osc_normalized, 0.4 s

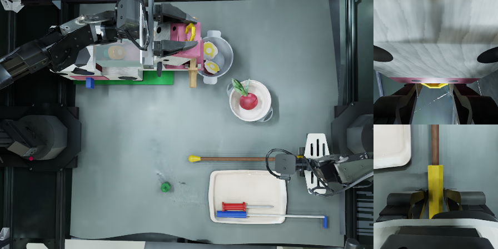R -63 -280 28, 1 12 -99, 100 -1 1, 21. L 224 22 269, -1 -100 -9, 100 -1 -1, 39. Camera 9 3 859, 3 5 -100, 0 -100 -5

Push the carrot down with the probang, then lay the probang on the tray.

[0.212, -0.036, 0.266, 0.007, -0.155, -0.008, 1.00, 0.000, 0.000, 0.000, 0.000, 0.000, 0.000, -0.07]
